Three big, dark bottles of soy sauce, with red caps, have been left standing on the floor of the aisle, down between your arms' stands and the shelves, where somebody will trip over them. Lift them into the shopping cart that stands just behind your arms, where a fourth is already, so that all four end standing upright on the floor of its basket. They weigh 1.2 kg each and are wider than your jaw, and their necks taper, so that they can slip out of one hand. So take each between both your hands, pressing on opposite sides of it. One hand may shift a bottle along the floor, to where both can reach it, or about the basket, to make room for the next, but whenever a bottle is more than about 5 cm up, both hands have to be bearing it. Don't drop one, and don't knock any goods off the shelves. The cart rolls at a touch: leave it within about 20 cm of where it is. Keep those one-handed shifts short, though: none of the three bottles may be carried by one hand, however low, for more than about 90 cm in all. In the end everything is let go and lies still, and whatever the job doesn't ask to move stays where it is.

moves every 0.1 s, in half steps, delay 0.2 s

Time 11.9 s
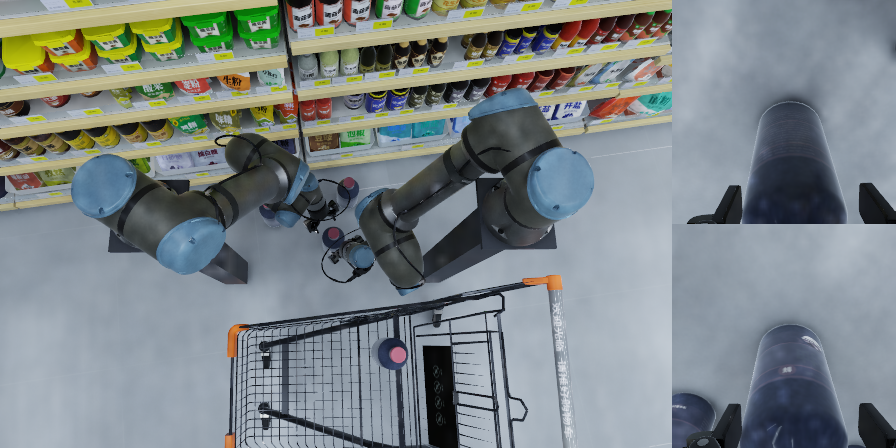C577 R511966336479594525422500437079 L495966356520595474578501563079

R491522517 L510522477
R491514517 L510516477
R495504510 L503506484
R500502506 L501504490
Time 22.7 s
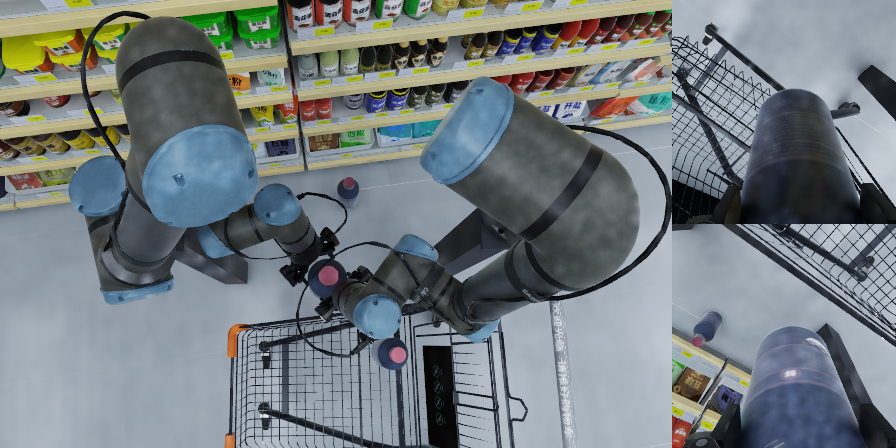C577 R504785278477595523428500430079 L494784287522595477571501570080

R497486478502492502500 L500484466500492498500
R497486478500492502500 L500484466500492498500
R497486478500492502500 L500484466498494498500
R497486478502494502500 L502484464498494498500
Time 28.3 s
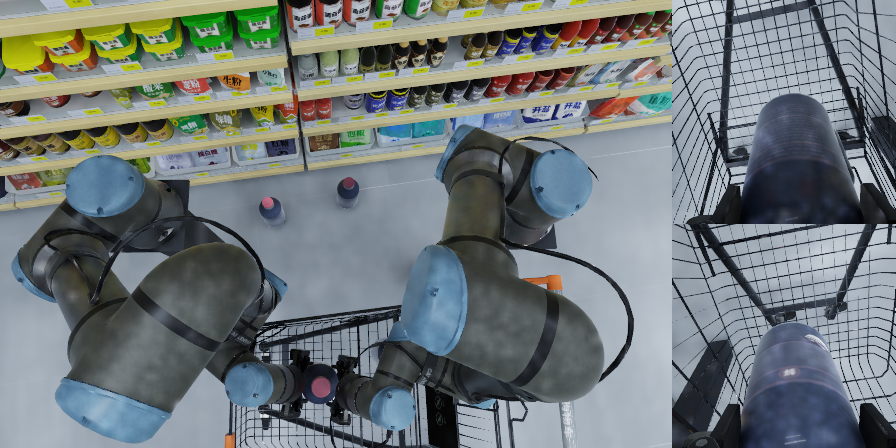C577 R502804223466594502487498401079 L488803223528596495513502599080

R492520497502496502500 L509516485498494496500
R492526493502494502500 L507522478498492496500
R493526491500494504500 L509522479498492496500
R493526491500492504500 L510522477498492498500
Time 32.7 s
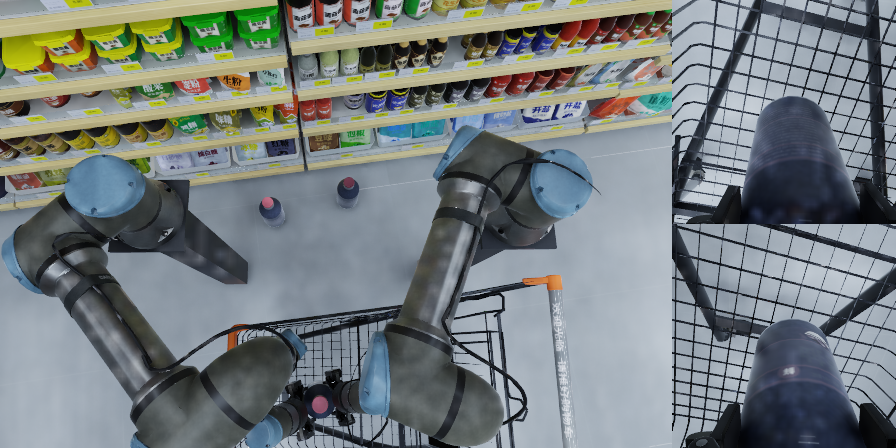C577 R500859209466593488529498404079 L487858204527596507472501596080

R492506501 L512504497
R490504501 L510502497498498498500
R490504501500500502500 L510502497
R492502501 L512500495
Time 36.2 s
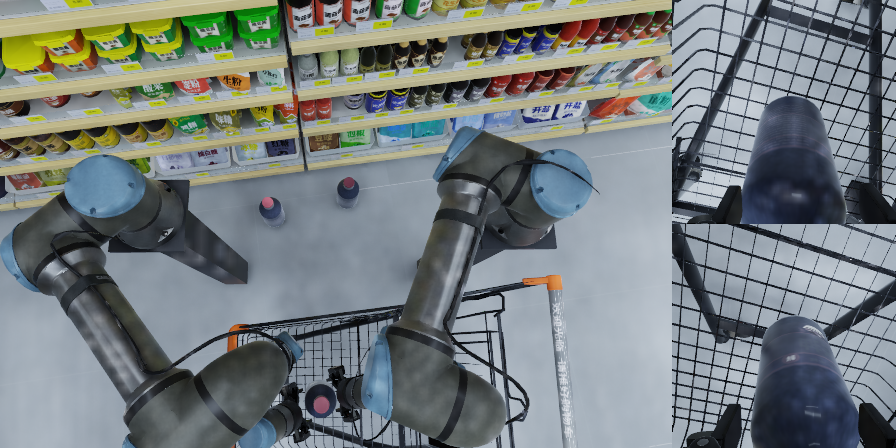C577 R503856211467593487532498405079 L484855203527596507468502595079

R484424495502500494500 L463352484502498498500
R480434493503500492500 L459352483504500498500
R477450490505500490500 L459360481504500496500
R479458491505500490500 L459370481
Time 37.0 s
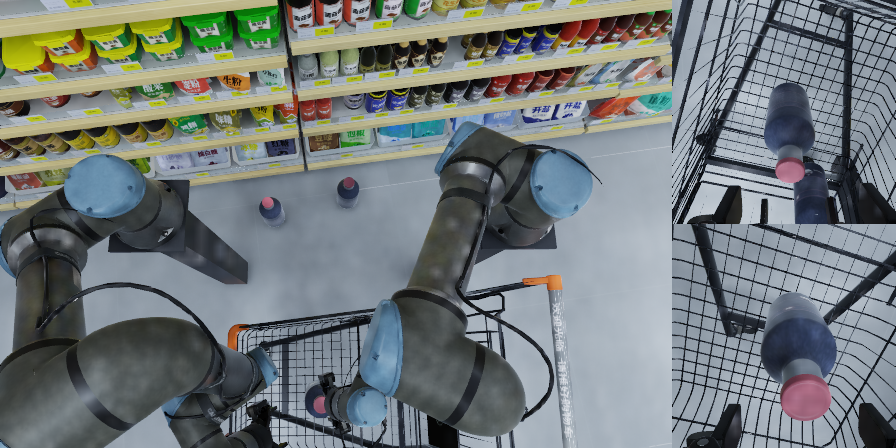C577 R497833209475596491532500405079 L471806198530595510467500595079

R494492498 L494480498
R498494498 L496488500
hold
hold
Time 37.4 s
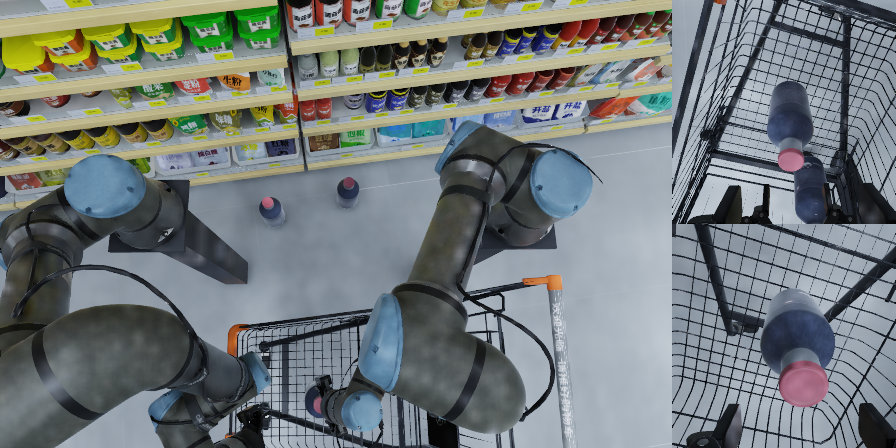C577 R496832208475596492532500405079 L469800197530595510468500595079

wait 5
R498518494
R495536490
R493562486
R495576490
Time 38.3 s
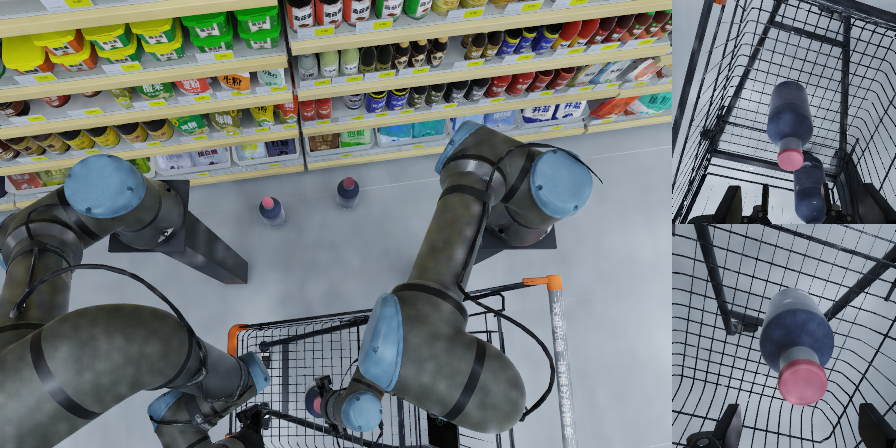C577 R496834207475596491532500405079 L469800197530595510467500595079

R496568494
R500550500
R500524502
R500512502
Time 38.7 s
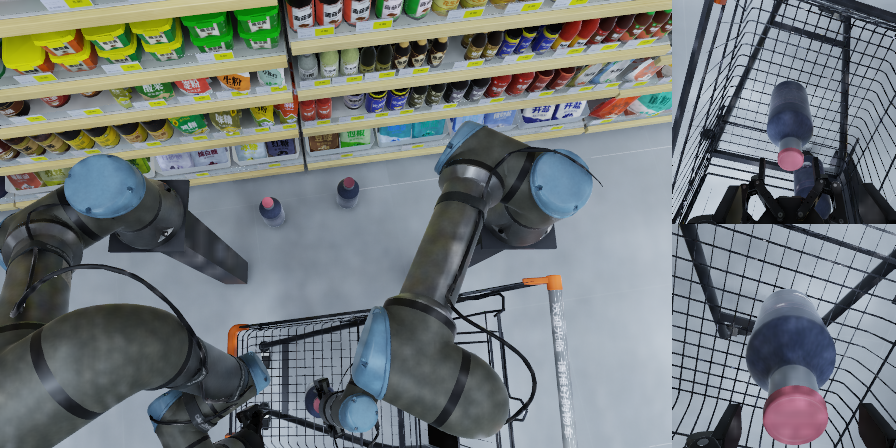C577 R495844206475596491532500405079 L469800197530595510467500595079

R500504502
R502504502
R500504502
R500504502
hold
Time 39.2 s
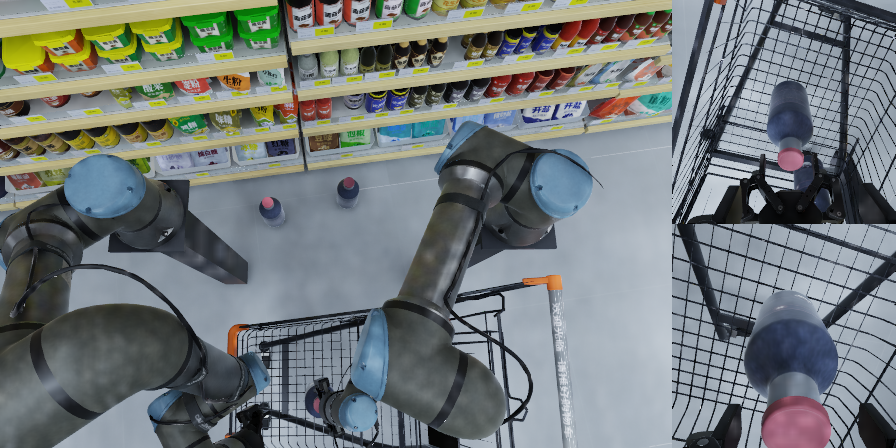C577 R495846206475596491532500405079 L469800197530595510467500595079

hold
hold
hold
R500500500500500498460
R500500500500500498460
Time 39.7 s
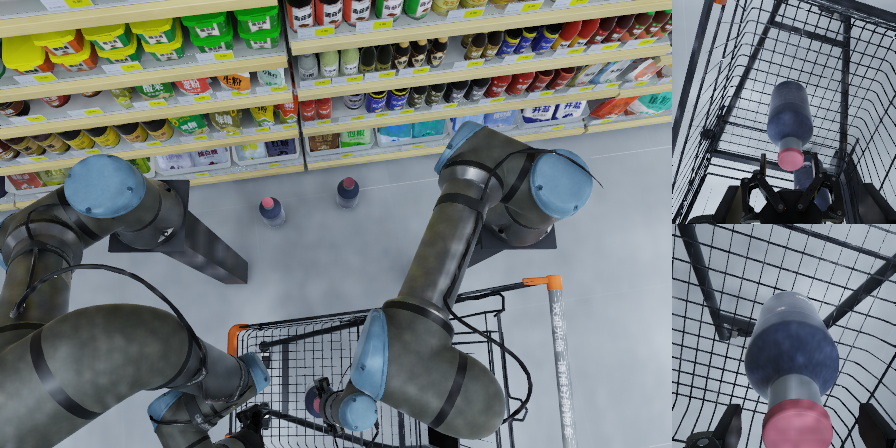C577 R495846206475596491532500405079 L469800197530595510467500595079

R500500500500500498460
R500498498500500500467
R500498498500500500476
R500498498500500500476
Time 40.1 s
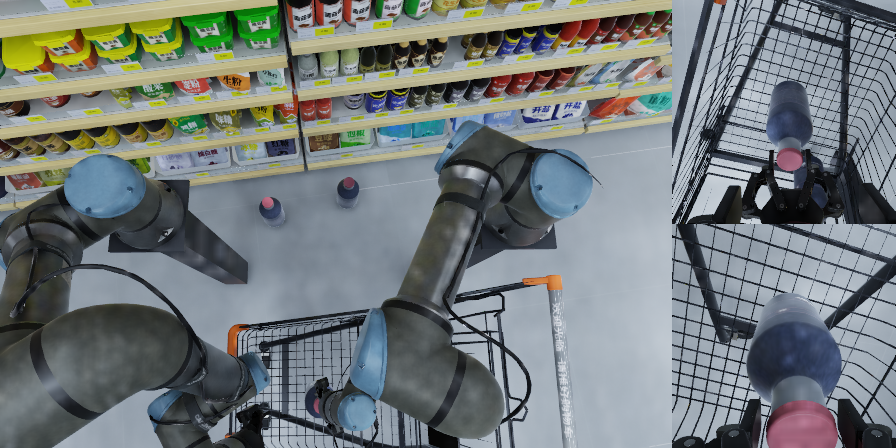C577 R495846206476597492532500405054 L469800197530595510467500595079

R500498498500500500476
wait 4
R502484498
R504472500
R526468502
R544474505
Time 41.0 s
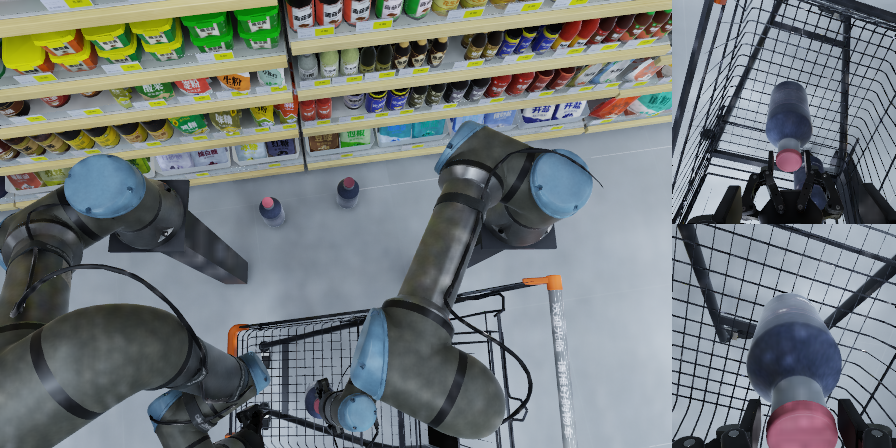C577 R495845206476597492532500405054 L469800197530595510467500595079

R578488507
R594496508
R614506511
R615506512
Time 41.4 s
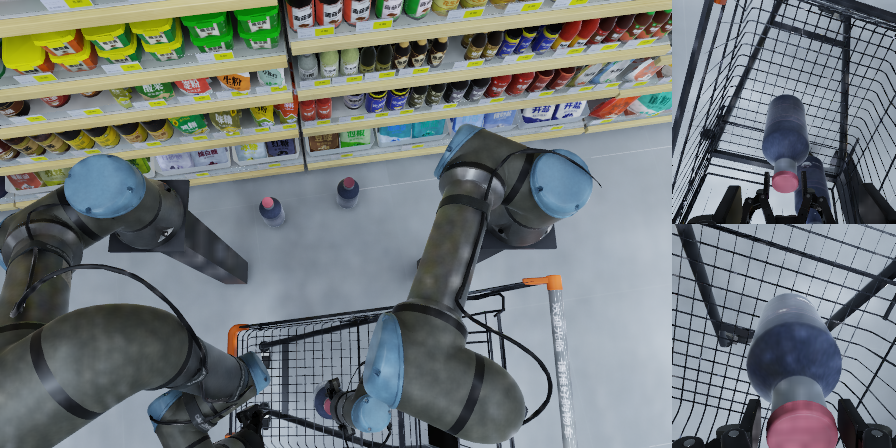C577 R507841207476597492532500405054 L469800197530595510467500595079

R617506514
R617508514
R611508515
R605508515
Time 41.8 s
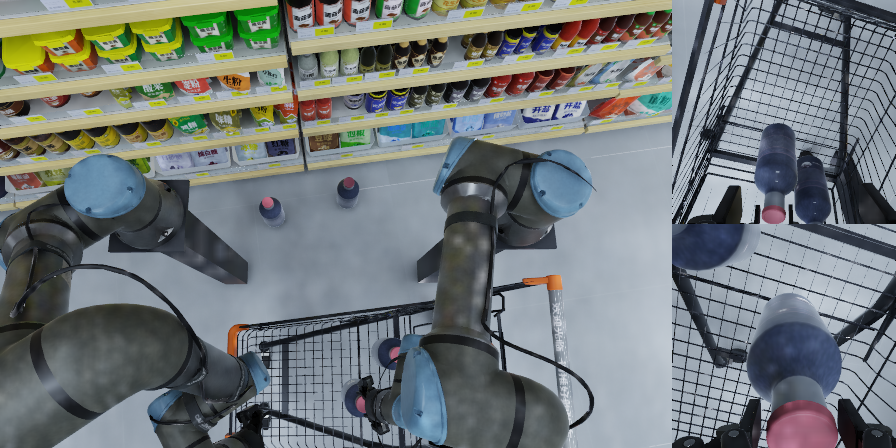C577 R526841208476597491532499405054 L469800197530595510467500595079

R585510514
R571514513
R544518509
R528520508
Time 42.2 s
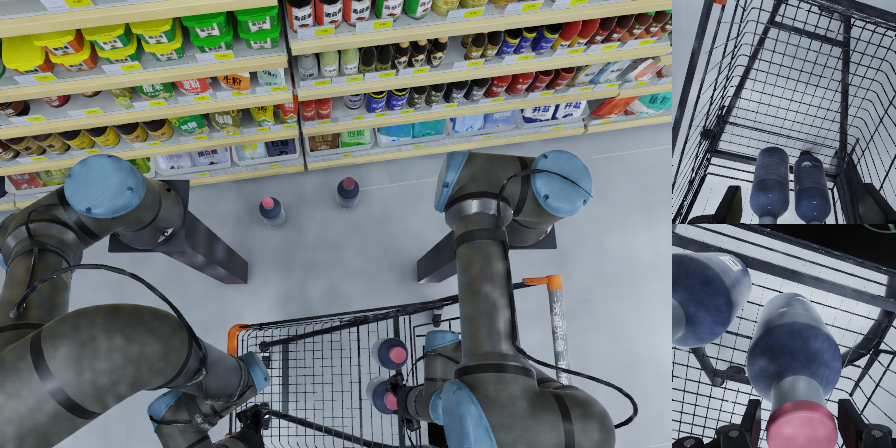C577 R544842209476597491532499405054 L469800197530595510467500595079

R510516507
R504508504
R500504504
R498502504
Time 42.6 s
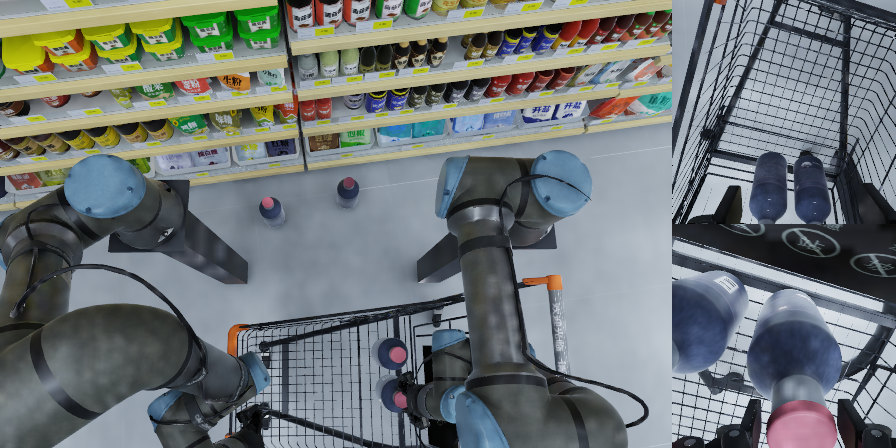C577 R549845210476597491532500405054 L469800197530595510467500595079

R498502504
R498502504
R500502504
R500502504
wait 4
R500506500
R500510500
R500508500500500500525
R500502498500500500525
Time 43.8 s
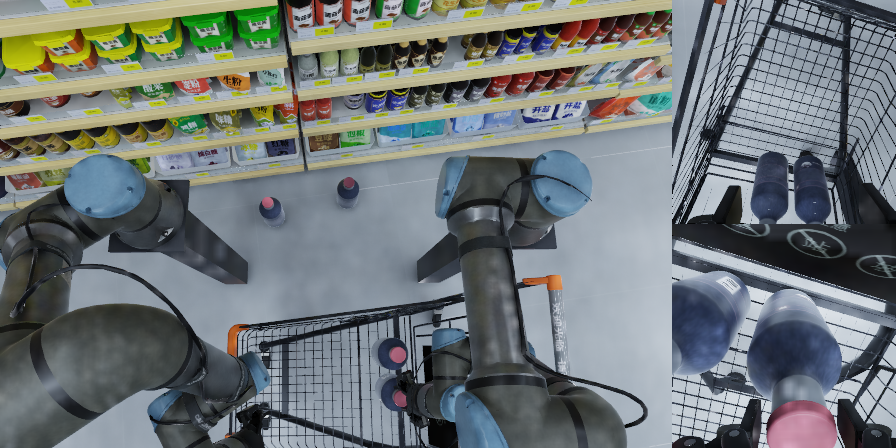C577 R548846211476597492532500405054 L469800197530595510467500595079

R500498498500500500525
R500498498500500500518
R502480498500500500506
R504464500
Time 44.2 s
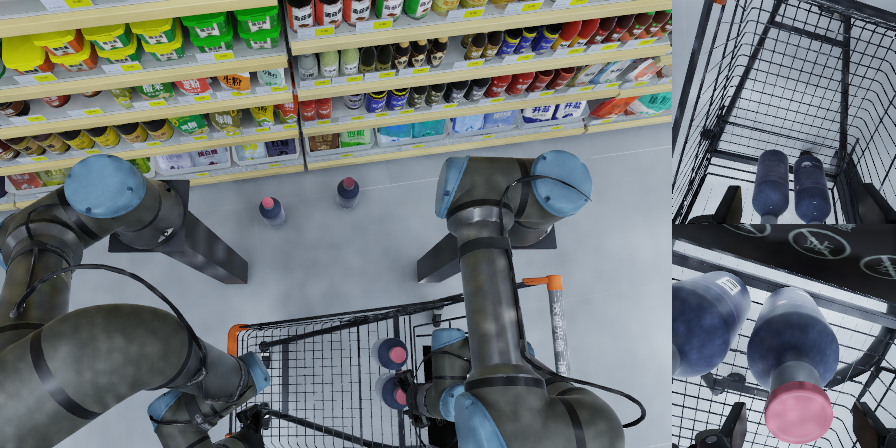C577 R548846211475597492532500405079 L469800197530595510467500595079

R508428505 L502500500
R508406505 L502500502
R495378520500510494500 L507502520500510504500
R478370531501518490500 L510502537498518506500
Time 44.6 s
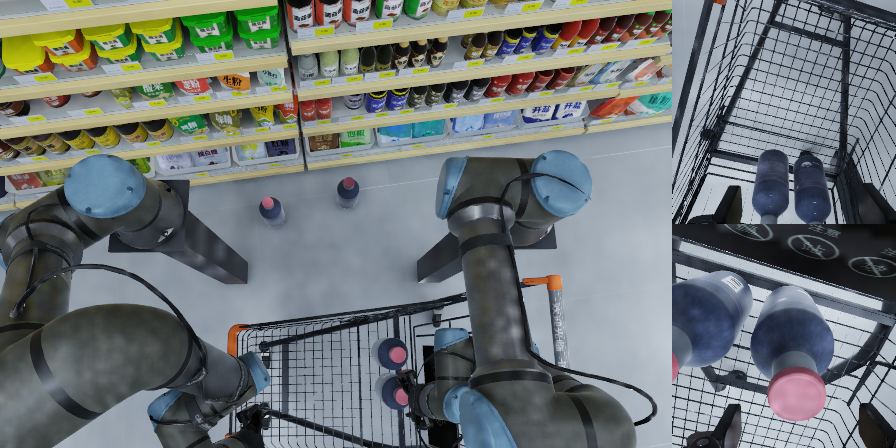C577 R549838211475597492532500405079 L469800197530595510468500595079

R464376556503532488500 L518502565495532512500
R462386568505538492500 L521502580493536514500
R461412582506544494500 L526504596491542515500
R461426582506542496500 L524506598491542515500
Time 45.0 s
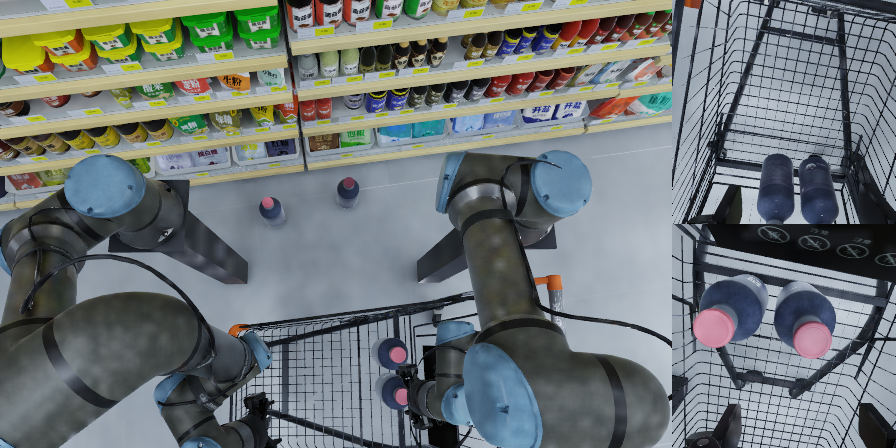C577 R544814220480598497516500401079 L471801207526597503484501599079

R463448582506540498500 L524506600489542513500
R463454582506540498500 L522508598489538513500
R464468584506538500500 L522510598487536511500
R464472584506538500500 L520514597489536511500
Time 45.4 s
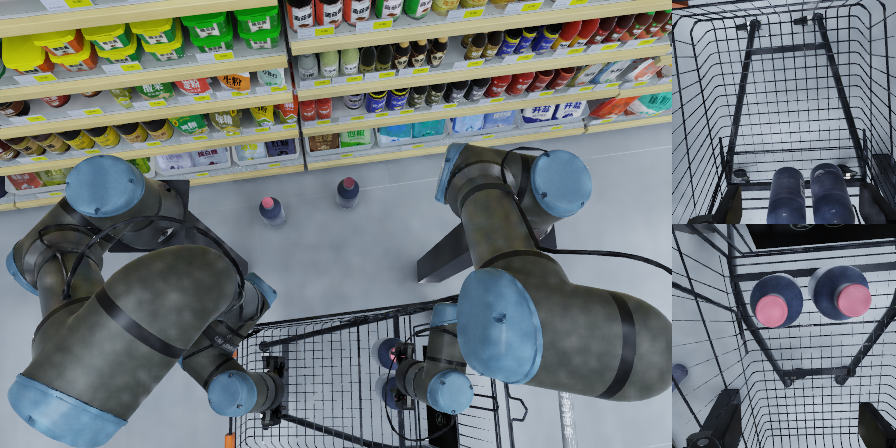C577 R538803233481598505493504400079 L475801222518598492506506600079

R466480586506536500500 L518514597487534509500
R466482586504536500500 L516516597487532509500
R466490586504534500500 L516520597488530507500
R468496586504532500500 L516522597488530507500
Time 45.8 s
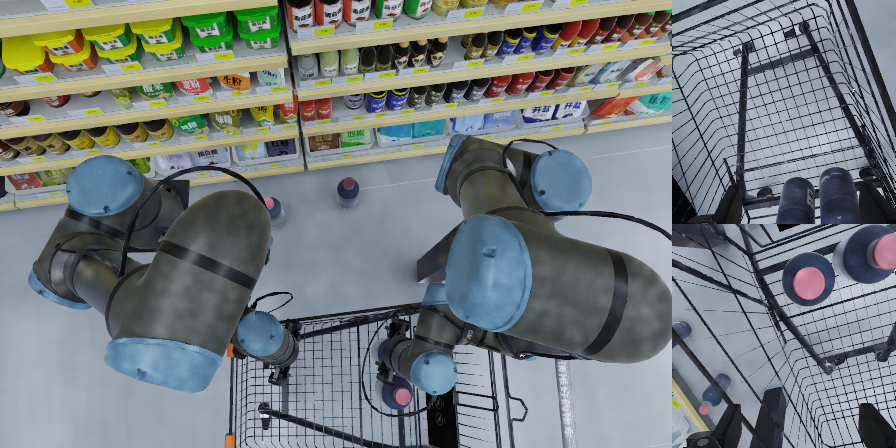C577 R531798250484598513467507406079 L479803242507598481529516594079

R468502588506532500500 L514526597486528505500
R468508590504530500500 L512528597486526505500
R468516592504530500500 L510532599486526503500
R470524594504530500500 L511536601486524503500
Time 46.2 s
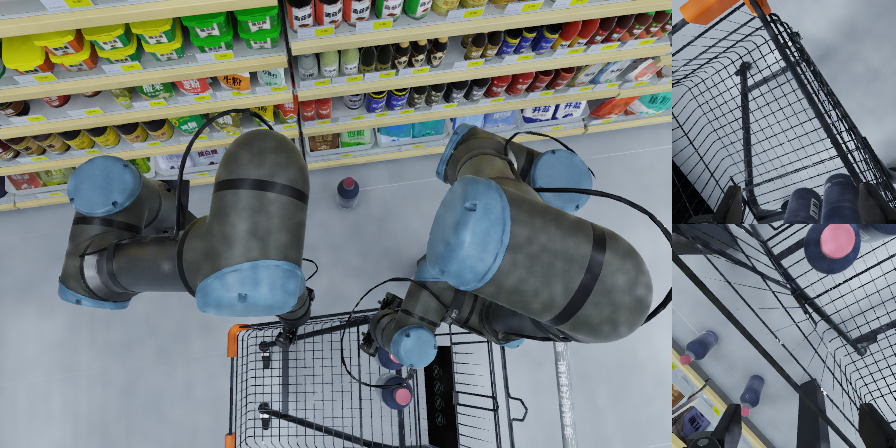C577 R526798263486597518451509413079 L482807257501596473544524587079

R471540600506530498500 L511542605484524501500
R471550602506528498500 L511546607484522499500
R473572608506526496500 L509552613484522495500
R473582608506524498500 L508558619486520495500
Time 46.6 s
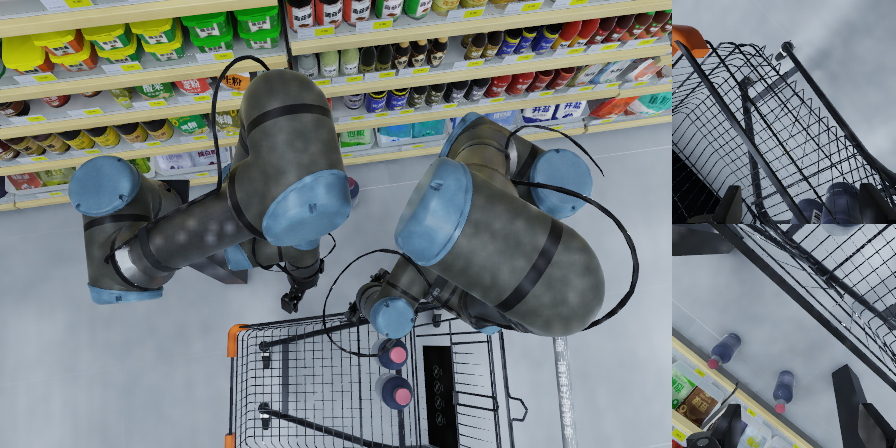C577 R521803280490597523436511424079 L484813275495593464556532576079

R479600611506522496500 L506562617486518493500
R481604609506518498500 L505562611489516491500
R487612605504514498500 L499564602493512490500
R489614602504510500500 L498564598495508490500
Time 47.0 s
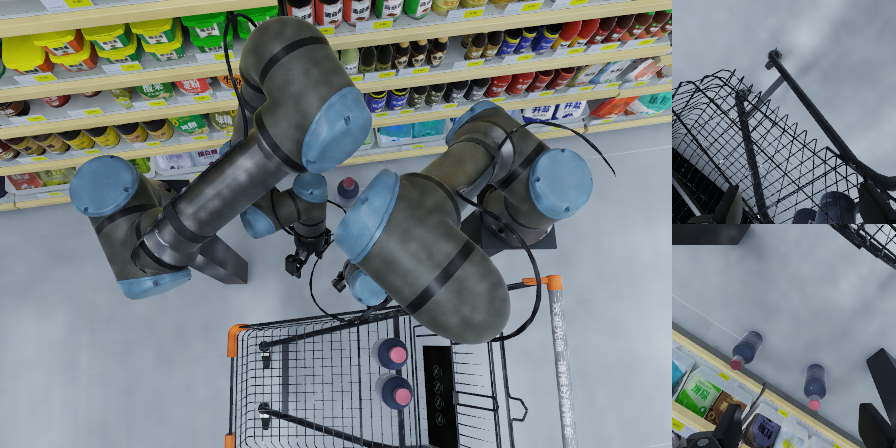C577 R516818300495596528426515435079 L486823296494590457566536566079

R496618598502508500500 L496566590497504492500
R500618596502506502500 L499566584497502490500
R504620594500504504500 L499570576501502492500
R508620593500502506500 L501572572503502492500
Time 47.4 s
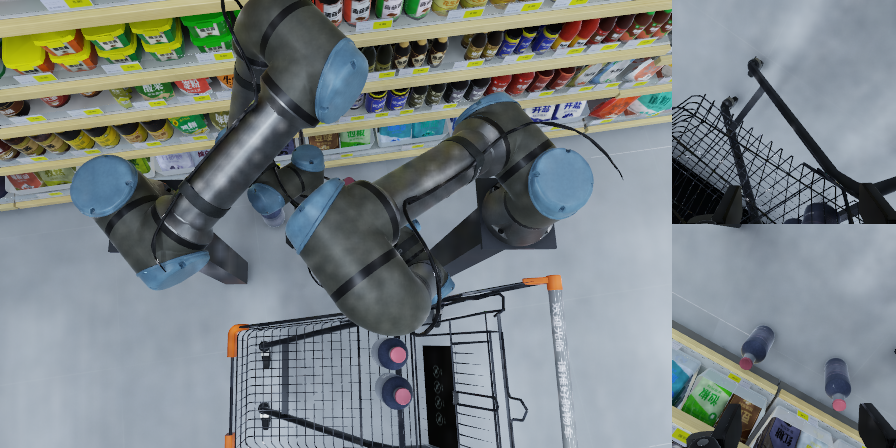C577 R514841320497595530421516441079 L486836316498589454572533561079

R512622591499500510500 L506578565504502494500
R514622589499498512500 L508580557506500494500
R518624589499496512500 L513586547508500497500
R518626587499494512500 L515590543510500499500
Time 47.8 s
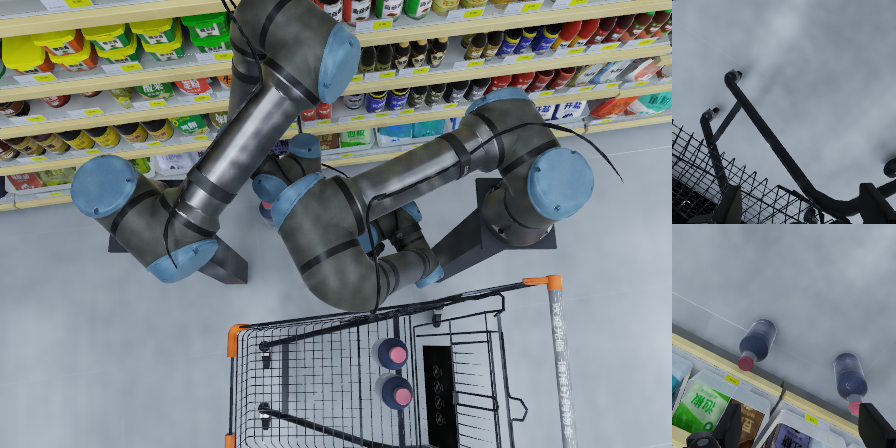C577 R515860334492595529420512441079 L487848327501590456574529561079

R519626585499494512500 L520598537512500501500
R519626585499492514500 L522604533514500501500
R519624585501492512500 L522612529514498499500
R521624586501490512500 L520616529512498499500
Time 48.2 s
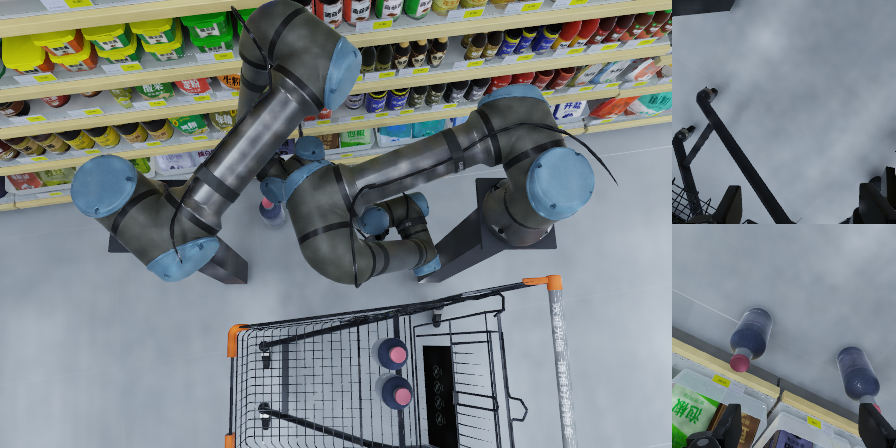C577 R517883350483594528421505438079 L490864335502593462574524563079

R516622587501490510500 L518624529512496497500
R516622589499488510500 L518630531512494497500
R514616589500488506500 L512640533512492493500
R512612589498486502500 L508646537511490491500
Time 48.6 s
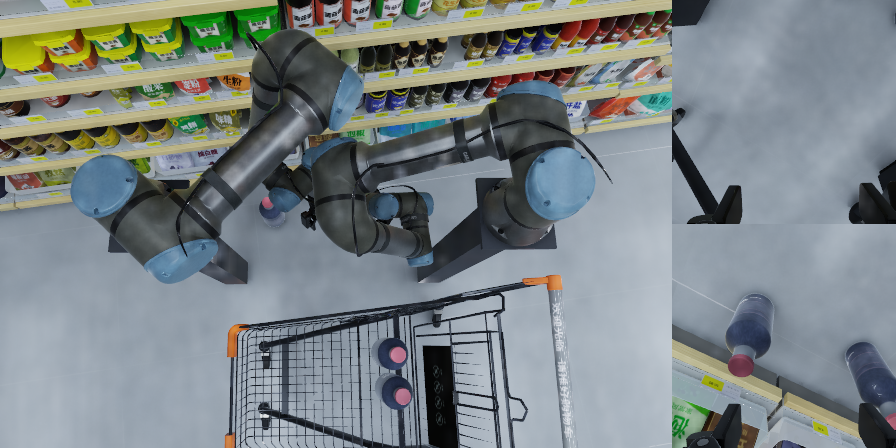C577 R520905366474593528425499434079 L494885341504595470574517566079

R509594583498488496500 L496640538507490486500
R505580574498488494500 L491628540505488482500
R504558558499492492500 L484602535501488482500
R501548550498492494500 L482584531499488484500
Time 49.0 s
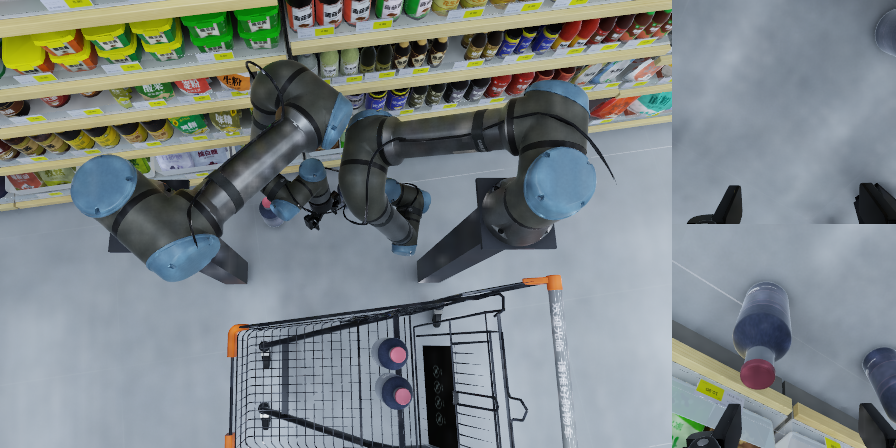C577 R521923382471592525431498428079 L496910348513596477570508571079

R502530532498496494500 L484556523499492490500
R503522522 L487542515499494492500
R503512508 L492520505
R502506504 L494510502
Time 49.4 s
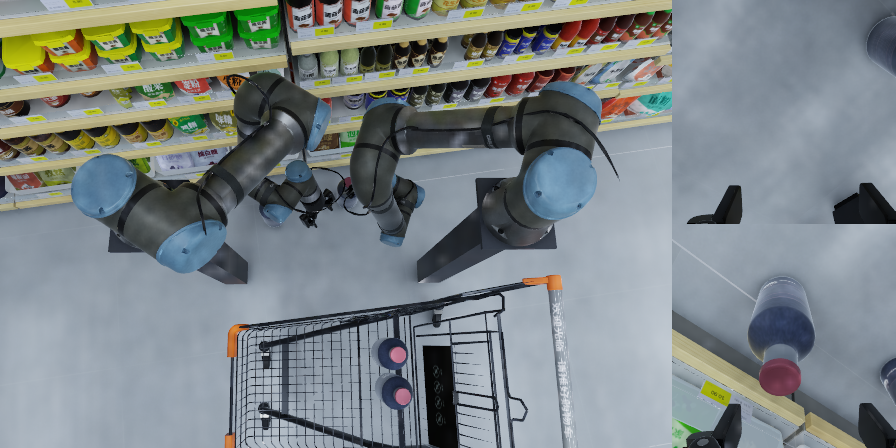C577 R521931390474594523434500425079 L493924354523595478566501575079

R504504498 L496502496
R504502498 L498502496
L498502496
hold
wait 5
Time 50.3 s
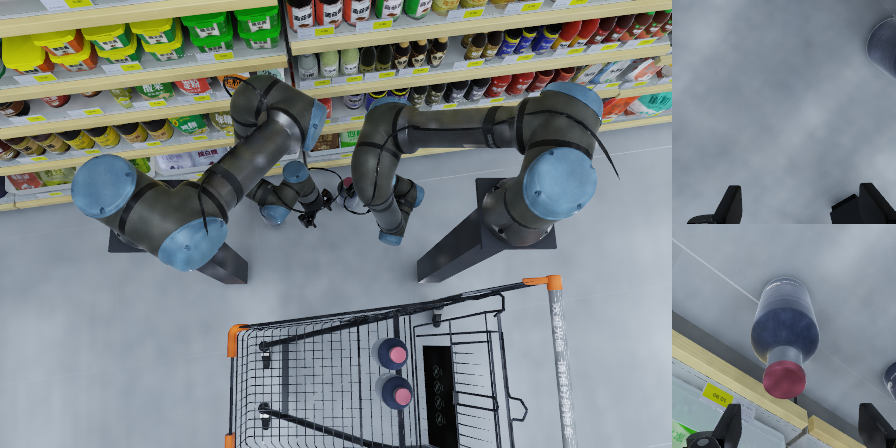C577 R521932391474594523434500425079 L493926354524595478565501576079

R495516508
R491532515
R482562527
R482578531
R484580525
R491568515
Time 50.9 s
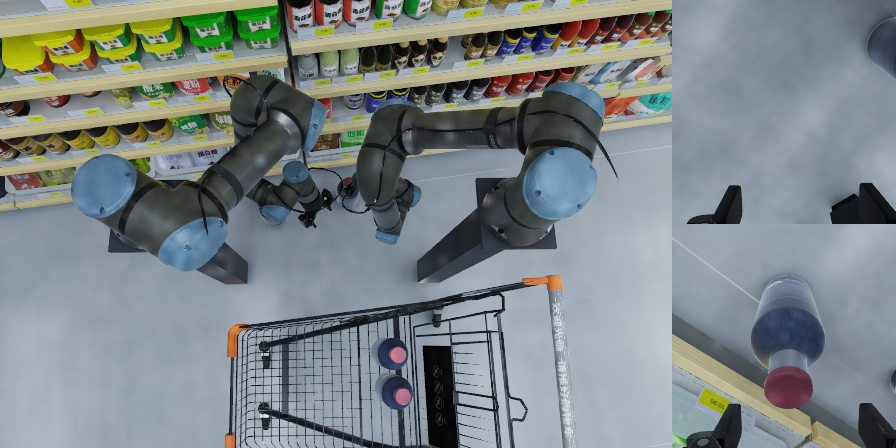C577 R520939394474594523434500425079 L493926354524595478565501576079

R496548506
R496534504
R498514500
R498506500
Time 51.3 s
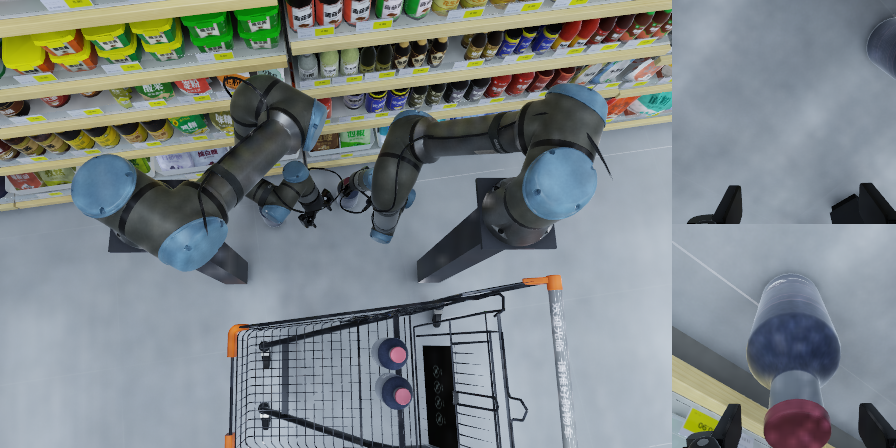C577 R518951397474594523434500425079 L493926354524595478565501576079

hold
R494498502
R496498502
R496498502
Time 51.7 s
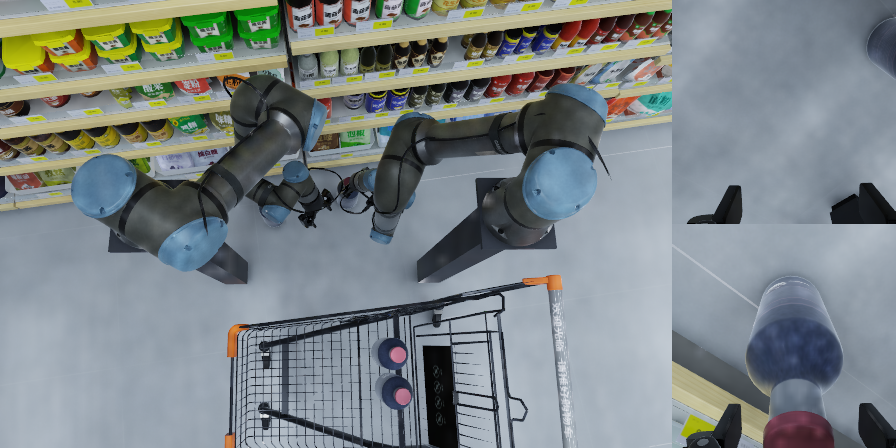C577 R518952397474594523434500425079 L493926354524595478565501576079

R496498502
R496498502
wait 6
R500500500500498500460
R500500500500498500460
R500500500500498500460
R502500500500500500467
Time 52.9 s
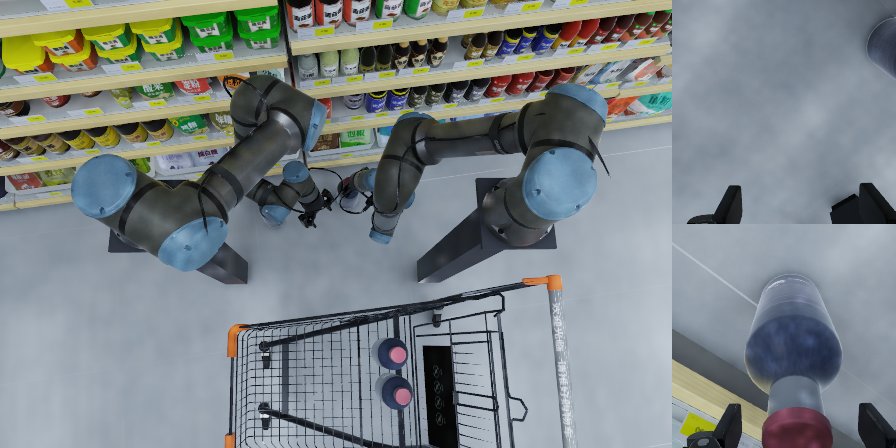C577 R518952397474594523434500425063 L493926354524595478565501576079

R502500498498500500475
R502500498498500500475
R500500500500500500475
hold
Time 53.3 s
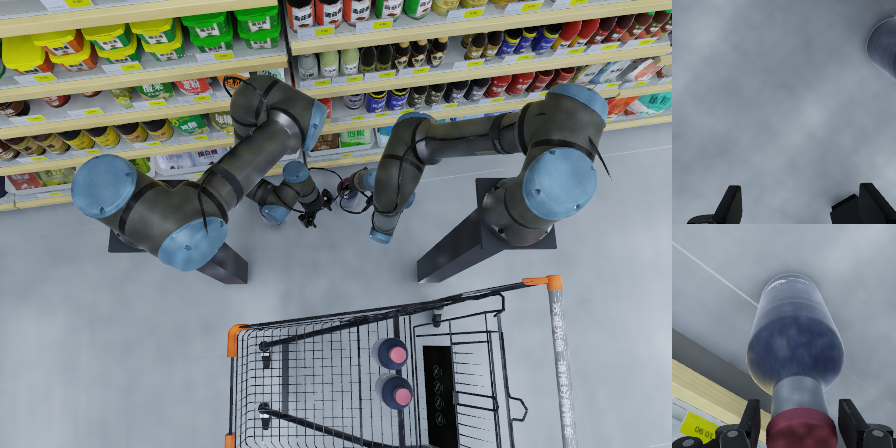C577 R518952397474594522434500425055 L493926354524594478565501576079

hold
hold
hold
R502488496
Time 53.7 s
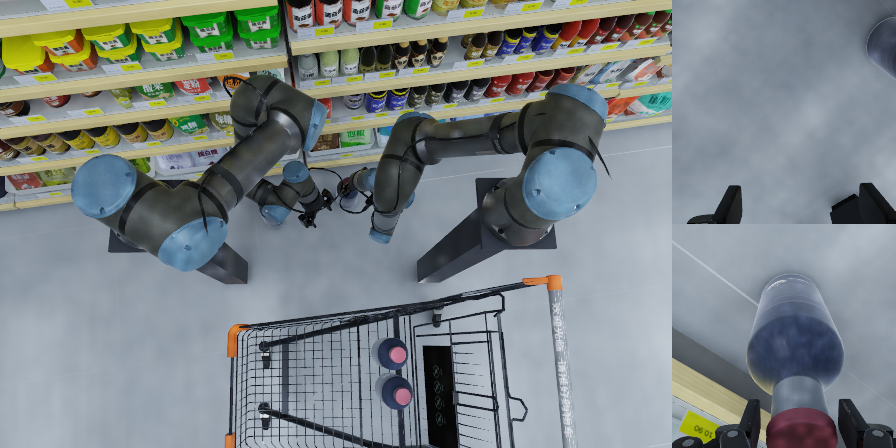C577 R518952397474594523434500425055 L493926354524594478565501576079

R500476496
R493468478
R478466463
R471480428
R466490412
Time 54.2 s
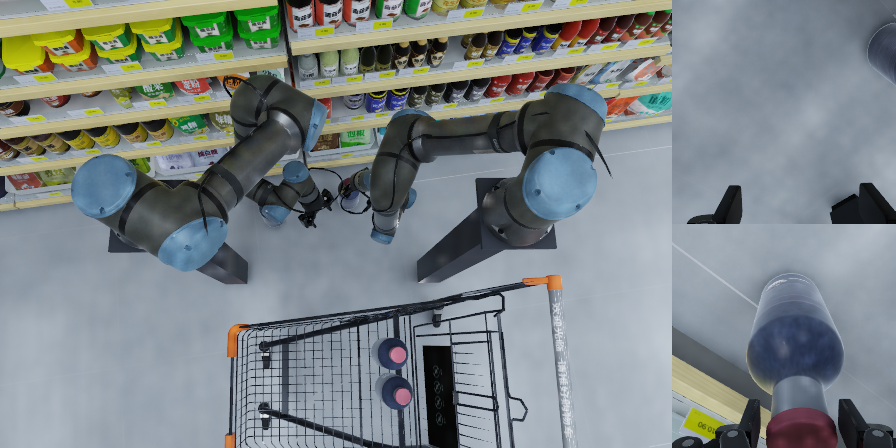C577 R518949394474594523434500425055 L493926354524594478565501576079

R461498395
R467498392
R465498390
R465498390
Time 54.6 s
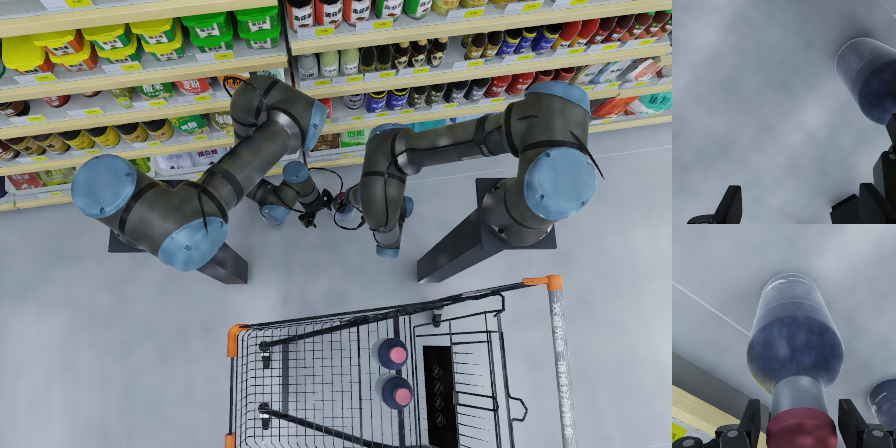C577 R513947378474594523434500425055 L493926354524594478565501576079

R463498395
R464498399
R471502418
R476504432
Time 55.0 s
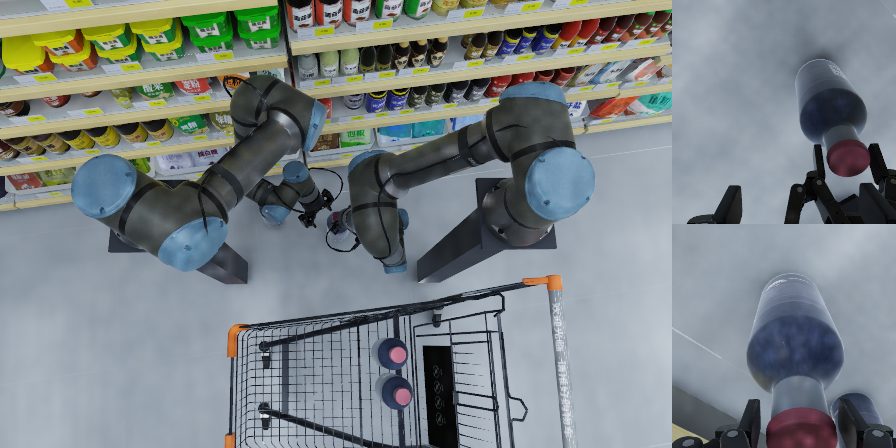C577 R507947359474594523434500425055 L493926354524594478565501576079

R483510459
R490516473
R495512490
R500506496
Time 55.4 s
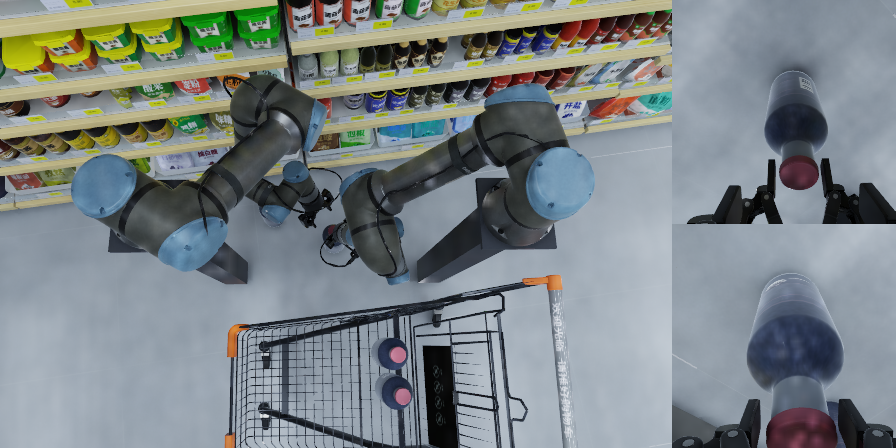C577 R503948347474594523434500425055 L493926354524594478565501576079

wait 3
R498504500
R498508500
R498512500
R502512500
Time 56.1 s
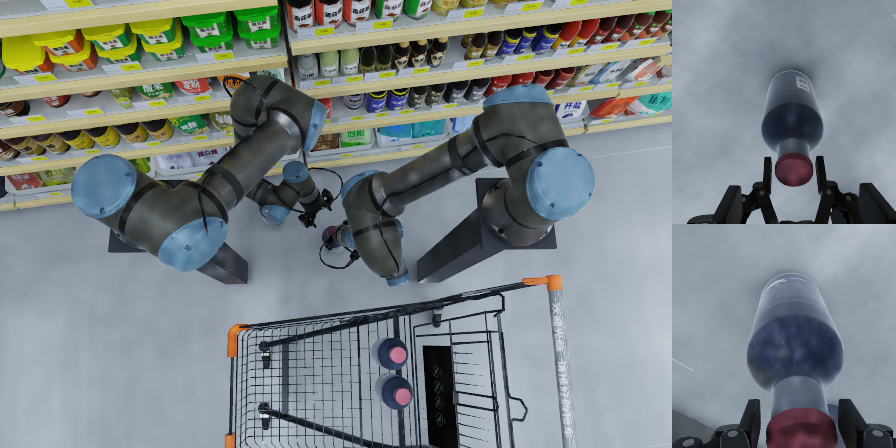C577 R503950346474594523434500425055 L493926354524594478565501576079

R502506500500500500524
R502502500500500500524
R502498500500500500524
R500498500500500500517
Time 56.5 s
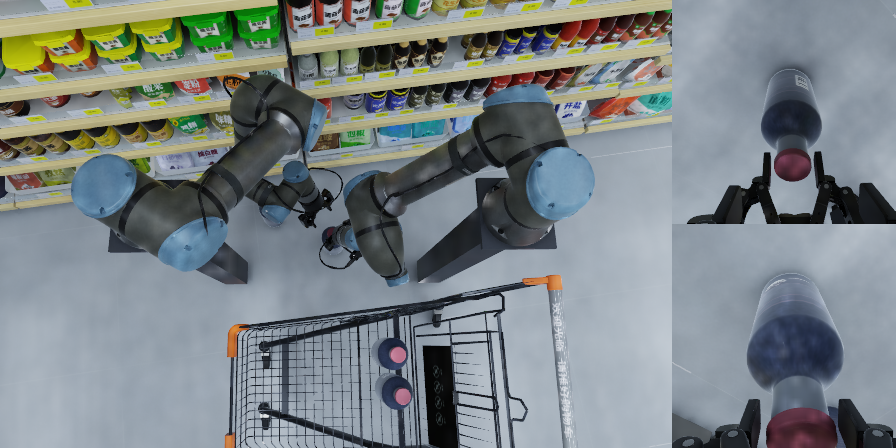C577 R503951346474594523434500425058 L493926354524594478565501576079

R511502491498500500505 L500516500
R519504483 L500534502
R532512470 L500576500
R542520469500500496500 L500602498
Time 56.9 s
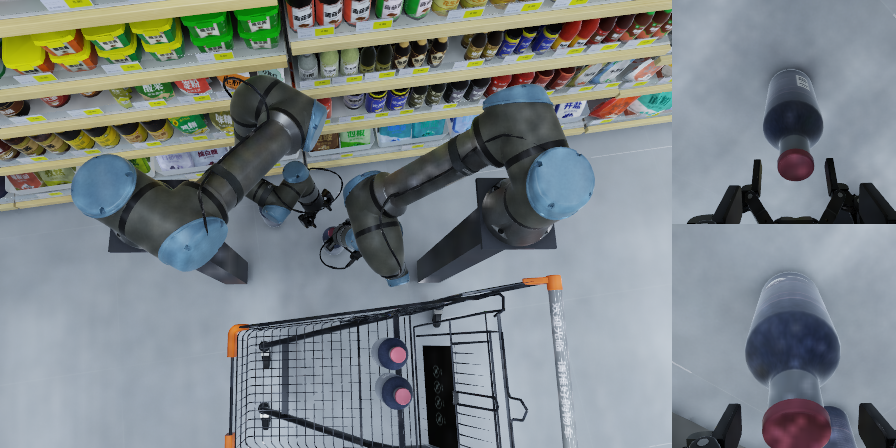C577 R504951346474594523434500425078 L493927354524595478565501576079

R542536467 L500632498
R540550471 L500638496
R529562478 L500634498
R525568486498500498500 L498624496
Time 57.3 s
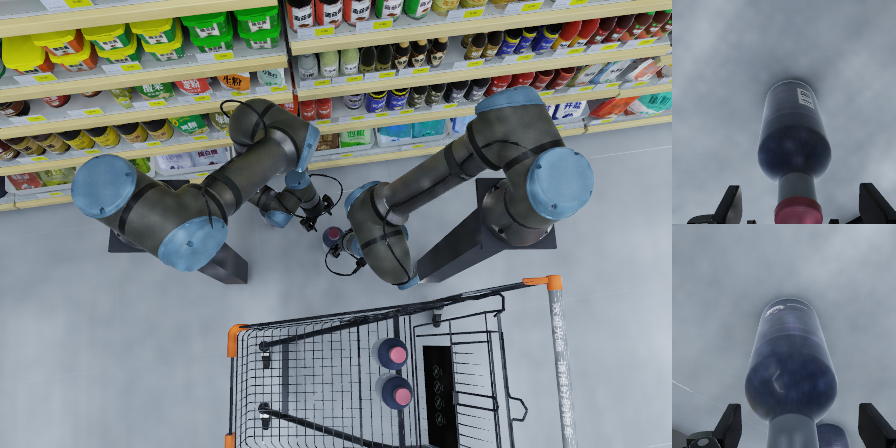C577 R510956339475594522434500425078 L493949354524595478565501576079

R510570497 L502598496
R506570502 L504582494
R495554512 L511552489
R491538515 L515538485
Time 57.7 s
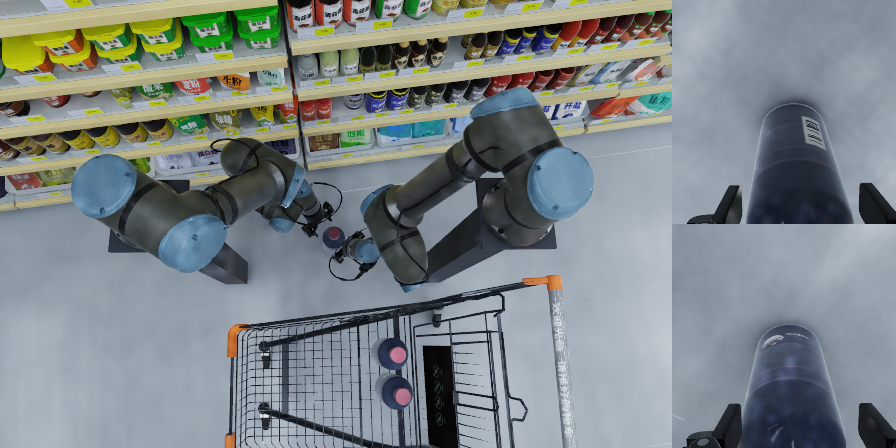C577 R513967337475594522434500425078 L493967354524595478565501576079

R489520515 L515518483
R491514513 L515510487
R497506508 L509502493
R502504504 L504502498
